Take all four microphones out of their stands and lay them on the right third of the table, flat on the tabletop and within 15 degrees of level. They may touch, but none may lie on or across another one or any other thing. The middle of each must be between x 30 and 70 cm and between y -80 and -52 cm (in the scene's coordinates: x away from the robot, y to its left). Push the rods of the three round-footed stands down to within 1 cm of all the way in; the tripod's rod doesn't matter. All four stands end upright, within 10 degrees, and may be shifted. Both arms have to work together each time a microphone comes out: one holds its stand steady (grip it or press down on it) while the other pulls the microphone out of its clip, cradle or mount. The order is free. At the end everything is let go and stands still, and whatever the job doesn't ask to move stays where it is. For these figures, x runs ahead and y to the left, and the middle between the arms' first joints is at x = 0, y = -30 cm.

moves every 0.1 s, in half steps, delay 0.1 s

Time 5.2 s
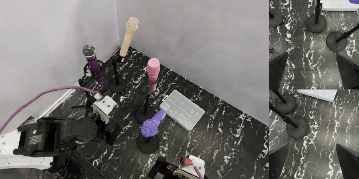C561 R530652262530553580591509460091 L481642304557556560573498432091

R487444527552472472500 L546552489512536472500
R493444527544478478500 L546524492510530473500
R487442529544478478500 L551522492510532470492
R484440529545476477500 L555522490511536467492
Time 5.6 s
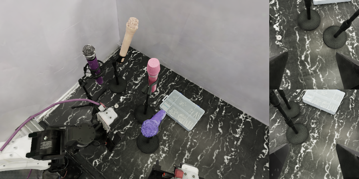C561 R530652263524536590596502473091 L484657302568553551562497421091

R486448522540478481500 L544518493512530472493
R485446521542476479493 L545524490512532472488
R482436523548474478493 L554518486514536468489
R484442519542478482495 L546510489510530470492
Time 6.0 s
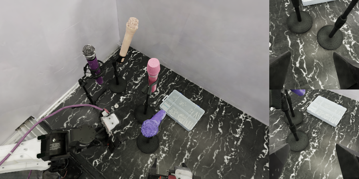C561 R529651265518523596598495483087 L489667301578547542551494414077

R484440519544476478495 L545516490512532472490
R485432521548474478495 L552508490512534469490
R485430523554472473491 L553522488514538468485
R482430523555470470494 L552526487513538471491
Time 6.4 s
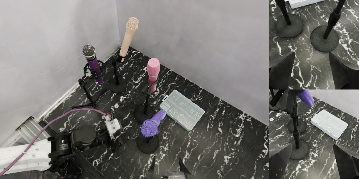C561 R527649268508508599599487493080 L493676299585541533539493408064

R476424525558468468491 L557514486515538469490
R472422526558466468495 L559498487515538467495
R472420526558466468500 L562486490517538463500
R471418521557466469500 L559480492516536461500
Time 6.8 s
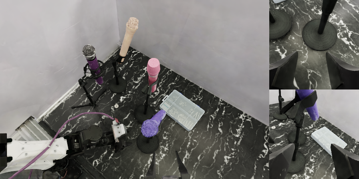C561 R525647272494491599597474504071 L499689297590540519524492403053

R475422513548472475500 L548472495517530465500
R476426508545476477500 L543466494515526467500
R478432504540478481500 L538460495517524468500
R481442504537482483500 L535468497513522473500
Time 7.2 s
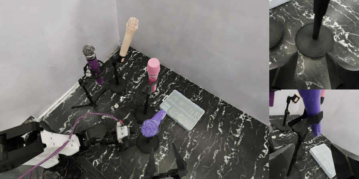C561 R522641276479476595592463511071 L505692296594532508512492401053

R486448505531486485500 L529476499512518479500
R490448500528488487500 L527468500512514479500
R493446500526490488500 L528464502512514479500
R496446501526492491500 L531466505512512479500
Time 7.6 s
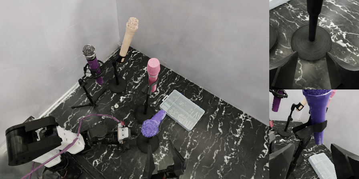C561 R520640278472471591589457514071 L507695295595530503505493400053

R495448506525492490500 L532470507510512480500
R495448506523492491500 L533472508512512482500
R499446506523496494500 L526468508510510483500
R501446502521498495500 L523462508510508483500
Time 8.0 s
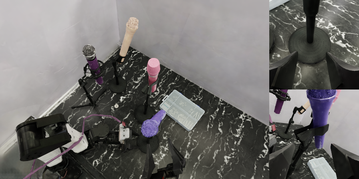C561 R519639279467468589587453516071 L509696294596528499501493400053

R503448500519500496500 L519462509510506483500
R504452499516500498500 L519464509509504486500
R506454501516500498500 L517468510509504486500
R506460501514500499500 L517470510508502487500
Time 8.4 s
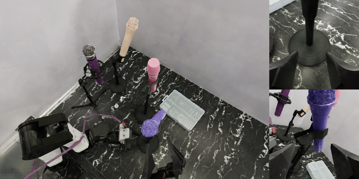C561 R518636279464465587586451515071 L510695294597526497498494400053

R504476499509500499500 L514472509506502488500
R500494500 L508482504504502492500
L503492500
R500504500
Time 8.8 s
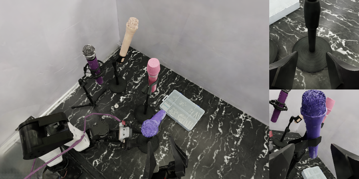C561 R519632279464460584586450513071 L512691295598521497497497400053

R500504500
R500504500 L498504501
R500504500 L498504501
R501504502 L498504501
R501504502
R500504500
R500504500
R500504500 L500504500
R501504502
hold
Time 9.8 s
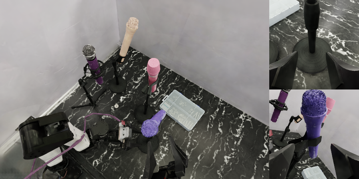C561 R519632279464460585585450513071 L512690295598520496497498400053

hold
hold
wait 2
R493490517 L514506499
R486480535 L530508500
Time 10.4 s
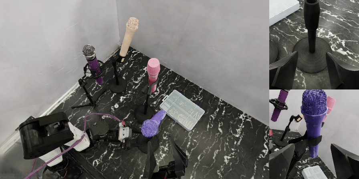C561 R519632279464461585585450513071 L512691295598520496497498400053

R479470557 L549510499
R473472569 L558508498
R475484568 L554506493
R477494561 L545506494
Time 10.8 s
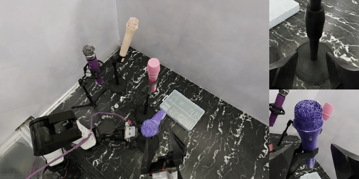C561 R517627286464460584585449512071 L518692296598520496496498400053

R487500547495504504500 L530506498
R490502534498504504500 L522506496
R494504519498504504460 L512504496498496501460
R495502511500504503460 L505504494498496501460
